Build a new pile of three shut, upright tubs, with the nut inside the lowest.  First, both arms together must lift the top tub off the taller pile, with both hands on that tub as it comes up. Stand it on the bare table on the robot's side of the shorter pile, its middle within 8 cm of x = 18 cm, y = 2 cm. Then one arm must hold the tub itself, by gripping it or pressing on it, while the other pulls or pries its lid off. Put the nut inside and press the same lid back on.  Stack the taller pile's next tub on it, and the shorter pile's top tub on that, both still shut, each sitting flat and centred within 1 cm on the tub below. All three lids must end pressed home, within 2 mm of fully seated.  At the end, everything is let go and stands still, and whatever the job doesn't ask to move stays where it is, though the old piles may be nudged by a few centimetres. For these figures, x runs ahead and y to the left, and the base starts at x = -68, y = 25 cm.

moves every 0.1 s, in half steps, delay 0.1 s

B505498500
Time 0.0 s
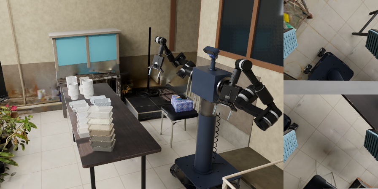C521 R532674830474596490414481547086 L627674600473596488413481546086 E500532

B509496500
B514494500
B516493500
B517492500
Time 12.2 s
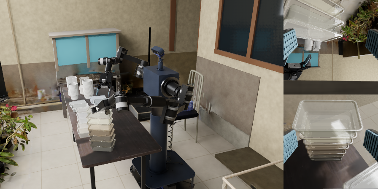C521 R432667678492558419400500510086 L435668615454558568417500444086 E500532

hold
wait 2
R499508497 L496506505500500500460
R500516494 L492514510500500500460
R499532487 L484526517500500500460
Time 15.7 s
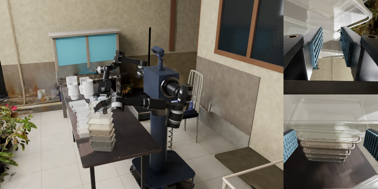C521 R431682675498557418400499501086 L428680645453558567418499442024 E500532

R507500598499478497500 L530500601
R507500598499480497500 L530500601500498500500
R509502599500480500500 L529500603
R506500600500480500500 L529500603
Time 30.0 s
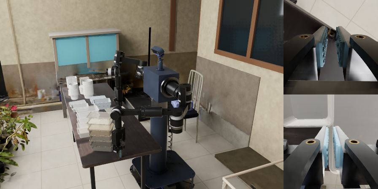C521 R454728749500600500455500589006 L465756616500600499440499420012 E500532

L502500501500500500489
L500494500
L502488501
L502482501
L500476500
L500478500
L500482500
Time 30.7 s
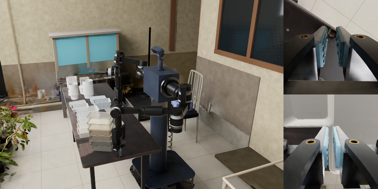C521 R454728749500600500455500589006 L466752616500600499440499420012 E500532

L500492500
hold
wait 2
L502494516502500501490
L506490533504502502490
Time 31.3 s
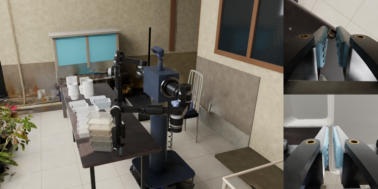C521 R454728749500600500455500589006 L466750617499600500440499420012 E500532

L515482563505506504490
L521476586508510508490
L519474601510512508490
L518472609510512508490
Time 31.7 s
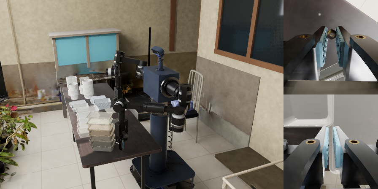C521 R454728749500600500455500589006 L469746632496600504436501423012 E500532

L512476613511514509490
L503482614513516510490
L498486616513516510490
L495486617513516512490
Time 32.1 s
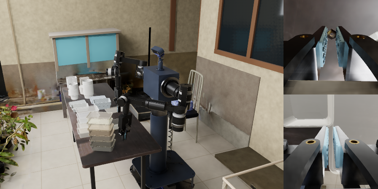C521 R454728749500600500455500589006 L471741656490598514428503431012 E500532

L495486617513518512490
L495488617513518510490
L481490613513516510490
L470492609513514510490
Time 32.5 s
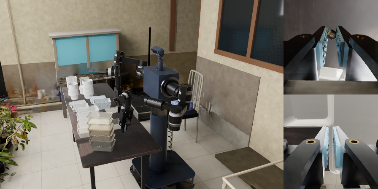C521 R454728749500600500455500589006 L469738681484595525420503441012 E500532

L457496605511514509490
L445498603511514509490
L443502602511514509490
L442506599510512508490
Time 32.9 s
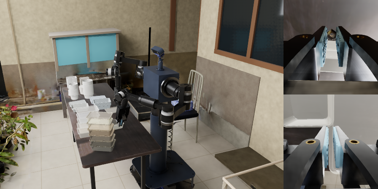C521 R454728749500600500455500589006 L458737704481591536414501449012 E500532

L450518590507508505490
L458528582505506504490
L470540561
L482548543
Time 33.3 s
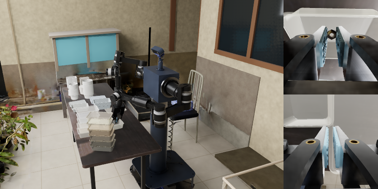C521 R454728749500600500455500589006 L448742722479589541411500454012 E500532

L489546526
L495542517
L497530507
L500518504
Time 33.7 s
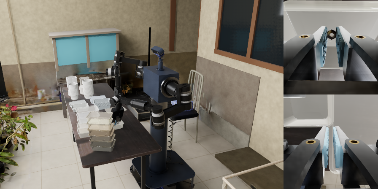C521 R454728749500600500455500589006 L446751727479589542411500454012 E500532

L498508504
hold
hold
hold
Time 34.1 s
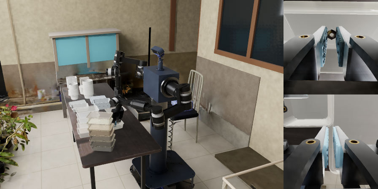C521 R454728749500600500455500589006 L445752728479589542411501454012 E500532

hold
L500502500500502500517
L500500500500500500517
L500500500500500500515
L501500498500500500506
hold
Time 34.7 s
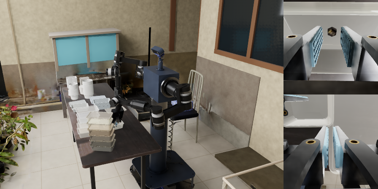C521 R454728749500600500455500589006 L445753727479589542411500455025 E500532

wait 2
L502488494
L505476489
L509450478
L515430469
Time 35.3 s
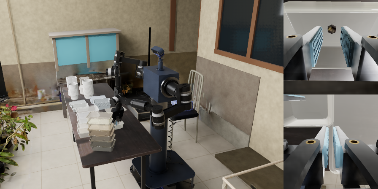C521 R454728749500600500455500589006 L446748726479588542411500455025 E500532

L518420456498492499540
L523414445497486497540
R499504487 L527410435497480497540
R497508471 L529410430497476497529
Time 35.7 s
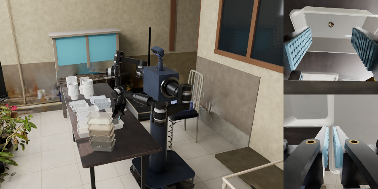C521 R454728749500600500455500589006 L451731716478589539415501448060 E500532

R495514444 L530410428497476497517
R493520422 L529410430497474497509
R494522409 L527410429495474496500
R494524405 L523410427495474496500
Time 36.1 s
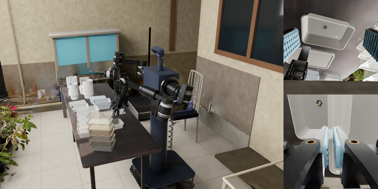C521 R452731736500600500456500590006 L457711701474591532426503433081 E500532

R495530416 L509414426495470496500
R498534430 L494416424495468496500
R501536455 L478418422496466494500
R502536473 L465420421496464494500
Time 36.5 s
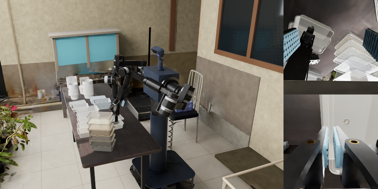C521 R451737719500600500456500590006 L458693685471593522444503417081 E500532

R501530487 L463424422496464494500
R502524494 L463424422494464493500
R501518498 L454432423493468495500
R500516500 L447438424495472496500
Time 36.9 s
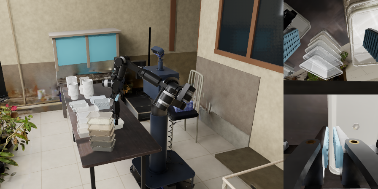C521 R451743716500600500455500590006 L450676667471595511469502405081 E500532

R500510500 L441454428498476495500
R500506500 L437468433497480497500
R498498499 L450496449499486497500
R500490500 L461518462499492497500
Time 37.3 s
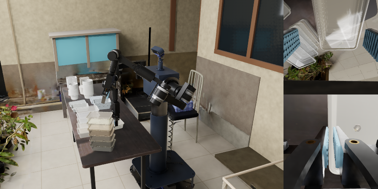C521 R451745716500600500455500590006 L438667651472596504486501401081 E500532

R500490500 L477524477
R500492500 L490524492
R500496500 L497514497
hold
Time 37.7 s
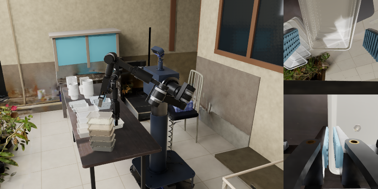C521 R451743716500600500455500590006 L434671647473596503489500401081 E500532

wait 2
R500504500
R500508500
R500510500
R500510500
R500506500499500502514
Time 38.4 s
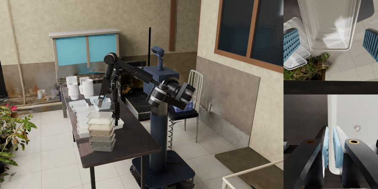C521 R451744716500600500455500590006 L433671647473596503489500401081 E500532

R500502500499500502508
R500500500500500500506
hold
hold
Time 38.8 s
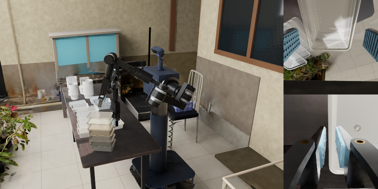C521 R451745716499600500455500589013 L433671647473596503489500401081 E500532

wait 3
R498490499
R496480498
R484452498498500504540
R472426495497500507540
R460402492495502511540 L498506495500500500460
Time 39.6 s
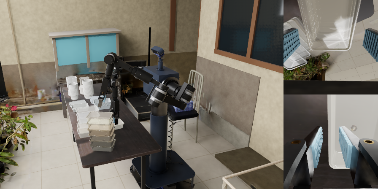C521 R449738716498600499455500589034 L433671647473596503489500401081 E500532

R451390493494502515540 L494512489500498500460
R447386491494502515529 L491524481500498500460
R449386492492502514516 L487532473500500500471
R446388491492502514500 L486538466500500500491
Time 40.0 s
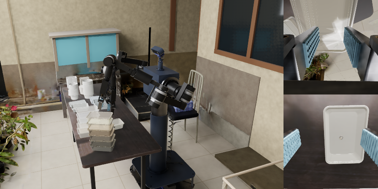C521 R438714714488599495457500590081 L432675644473596503490500401029 E500532

R442388489494502515500 L484542465
R433396483494504515500 L485540468
R426404480492504514500 L486538471
R421416481492502514500 L488534478
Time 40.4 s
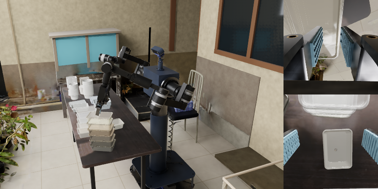C521 R425691711478597490458500591083 L429684637473596503489500401024 E500532

R421426481495502513500 L491528485
R437462489496502509500 L494522493
R451498497497502507500 L494516498
R469516502 L496510500
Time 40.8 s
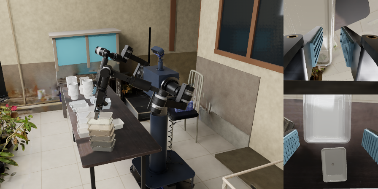C521 R410679708469594486460500591083 L427689634473596503490500401024 E500532

R482522506 L497508501
R492514503 L500504500
R497504501
hold
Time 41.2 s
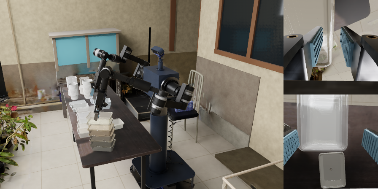C521 R406682709468594486460500592083 L426690634473596503490500401024 E500532

hold
R498506504500500500460 L500500500499500502475
R495512507500500500460 L500500500499500502475
R488522513500500500460 L500500500500500500486
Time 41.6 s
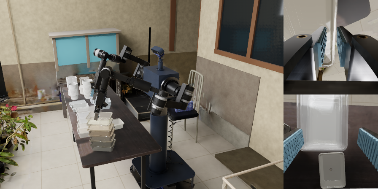C521 R406683709468594486460500591063 L426690634473596503490500401010 E500532

R484532517498500499472 L500500500500500500494
R481538520499502497492 L500500500500500500494
R477540523 L500500500500500500494
R480540522 L500494500
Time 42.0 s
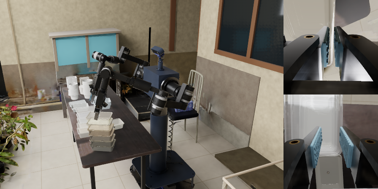C521 R402690713469594486460500592025 L426690634473596503490500401006 E500532

R481538520 L500486500
R486532514 L500476500
R488528508 L500466500
R490522502 L499472502
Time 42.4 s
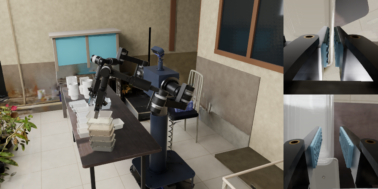C521 R399697716469594486460500592025 L426687634473596502490500401006 E500532

R494518500 L499480502
R496512498 L500490500
R498508499
hold
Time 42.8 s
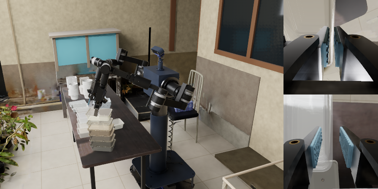C521 R398700716469594486460500592025 L426683634473596502490500401006 E500532

hold
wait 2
L506500511500498500494
L513500525500496500494
L525502545500490500494
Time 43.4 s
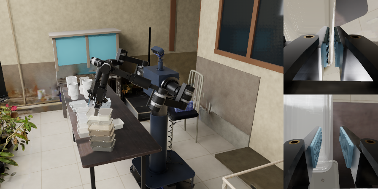C521 R397701716469594486460500592025 L427683636473596502491500400006 E500532

L536502560500486500494
L545500579499484502494
L552502593499482502494
L557502599498482499494
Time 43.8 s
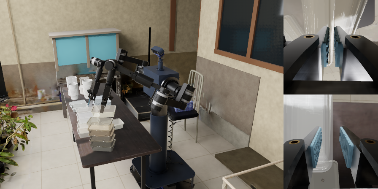C521 R397701716469594486460501592025 L435684651472596499504500400006 E500532

L557502597498480499494
L551510597500482500494
L545518596500482500494
L532534591498480499494
